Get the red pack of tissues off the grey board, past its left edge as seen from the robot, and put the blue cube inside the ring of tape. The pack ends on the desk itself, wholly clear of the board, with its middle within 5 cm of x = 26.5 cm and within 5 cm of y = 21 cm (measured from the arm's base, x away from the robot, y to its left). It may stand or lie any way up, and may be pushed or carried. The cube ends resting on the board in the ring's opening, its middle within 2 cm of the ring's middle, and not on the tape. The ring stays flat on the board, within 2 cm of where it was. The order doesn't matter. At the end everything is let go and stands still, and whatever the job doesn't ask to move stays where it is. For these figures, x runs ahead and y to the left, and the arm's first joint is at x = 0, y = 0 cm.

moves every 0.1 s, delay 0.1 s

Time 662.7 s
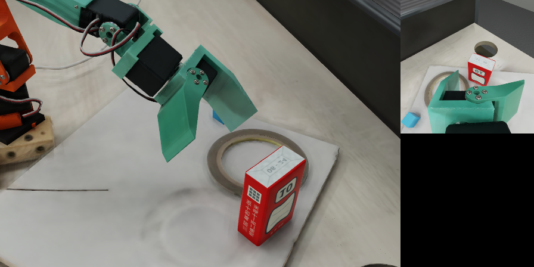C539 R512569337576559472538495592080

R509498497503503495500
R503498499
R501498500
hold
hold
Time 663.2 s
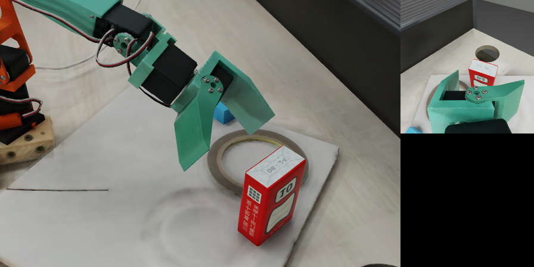C539 R515569336578556472540490591080

hold
hold
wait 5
R506505495
R510511491500502500500
R512517489
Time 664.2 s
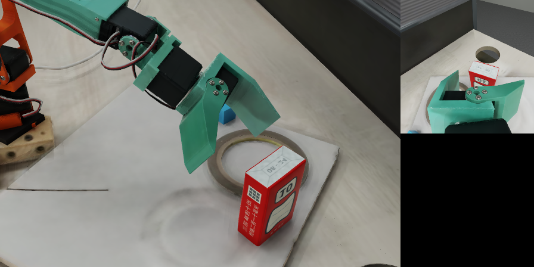C539 R516570335579555472541489591079

R512519488500503500500
R510517489
R507515491
R503508494500501501460
R500503497500501501460
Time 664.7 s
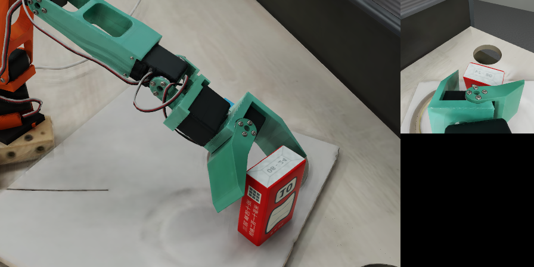C539 R522578331578555470543489590074

R499500498500501500460
R500500498500500500460
R499500498500501500460
R499500499500500500460
R499494499
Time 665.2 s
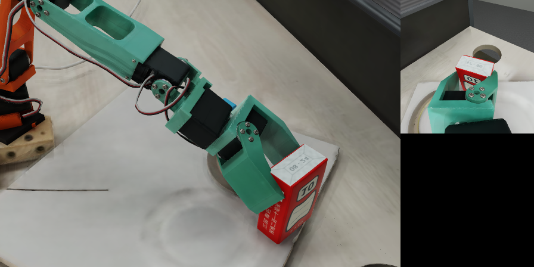C539 R522578331578555469543489590051

R499489498
R499490498
R500487498
R500489498
R500494498
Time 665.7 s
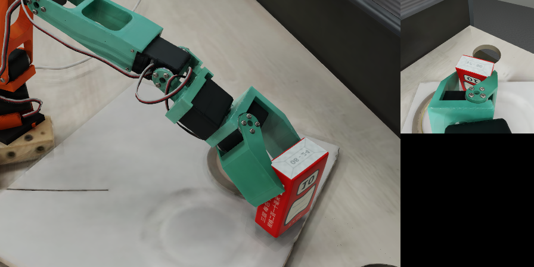C539 R522576331576557470543489589051

R500497499
R499497499
R499497498
R500497498
R499497499
R499497498
R499497498
R499498499
R499498498
R499497498
R499498499
R502497510499496499490
R505497522499492499490
R509497536499486499490
R511497544499483499490
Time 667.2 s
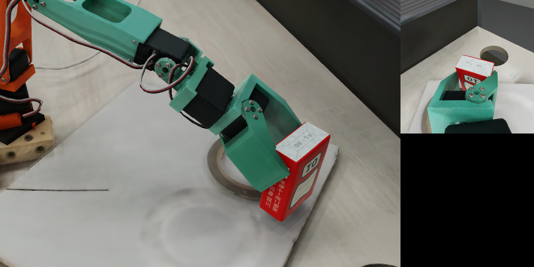C539 R523575337579557476536489593051

R511496547500482499490
R511496547500482499490
R511497547500482499490
R511499547500483500490
R510503546500483501490
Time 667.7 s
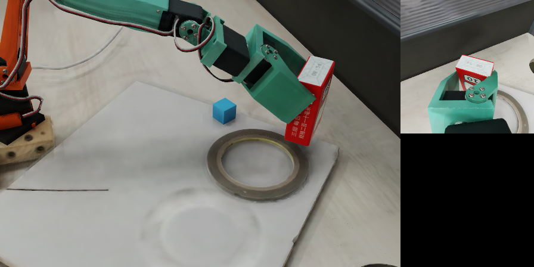C539 R530572361584554503504489599051

R510502545499484500490
R507511531499489501490
R503520518500494501490
R501521507
R501516502
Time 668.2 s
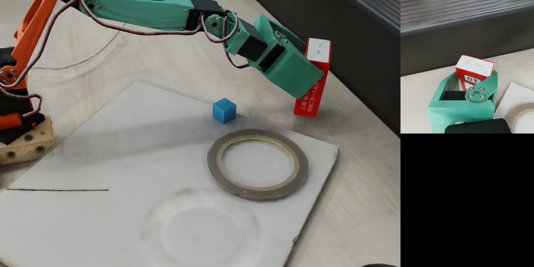C539 R533577377581555519485489598051

R500509499
R500503500
R500500500
hold
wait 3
R500500500500500500521
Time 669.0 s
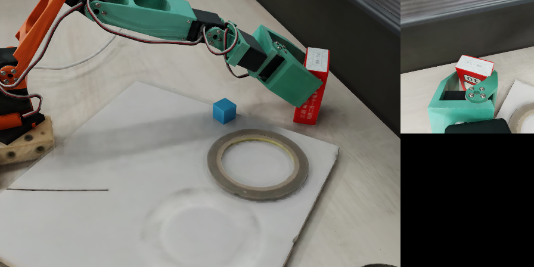C539 R533580378581555519484489598051

R500500501500500500521
R500500501500499500518
R500500502499499500505
R490494503498497502500
R481487504497495504500
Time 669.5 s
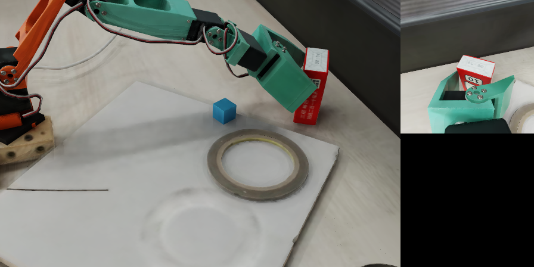C539 R532581378580556520484489598070

R472482500490491508493
R466482496483487513493
R469490489478484518486
R474497485475480520489
R479502484479482520486
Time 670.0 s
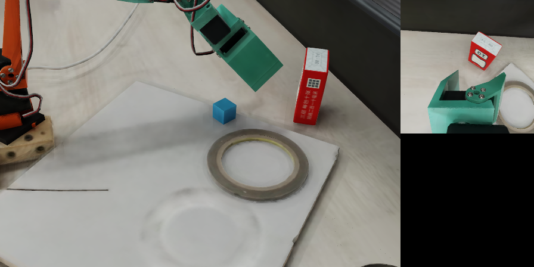C539 R517577376556581516461509592059

R483501483484484517491
R488501487489488513492
R492501491494492509495
R497500495497496504500
R499500498
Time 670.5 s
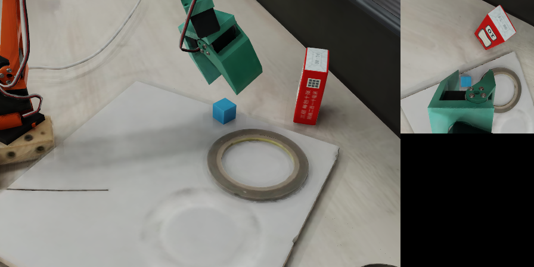C539 R510577371534594507438516577045

hold
hold
hold
hold
hold
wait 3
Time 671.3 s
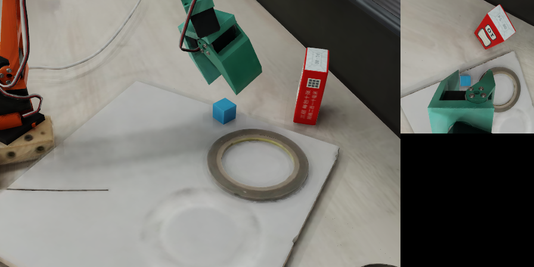C539 R510577371533594507437517576044

R500507499
R500514499
R501517499
R501517500
R500515500
R500512500
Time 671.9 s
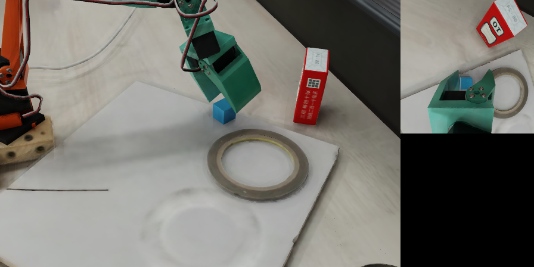C539 R510583370533594507437517576044

R500506500500500500460
R500502500500500500460
R501501500500500499470
R501501500500500499482
R501500500500501500482
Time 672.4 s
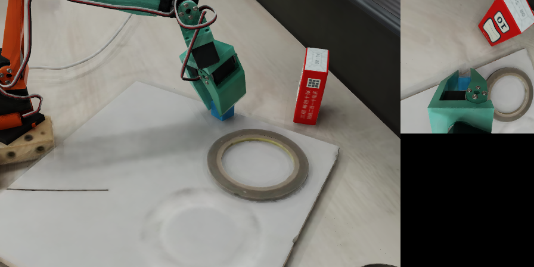C539 R510586370533594506437516576020

R500501500500500500482
R500494500
R500486500
R501483500
R502484500
R502489500
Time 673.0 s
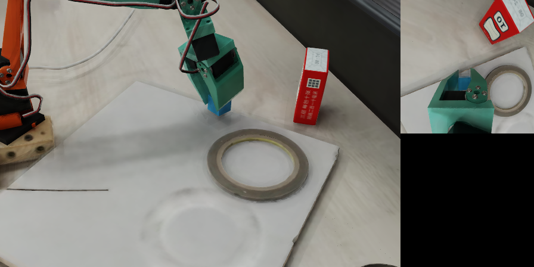C539 R509583370528596506437514576020

R502494501
R502496500
R502497500
R501498500
R501498500
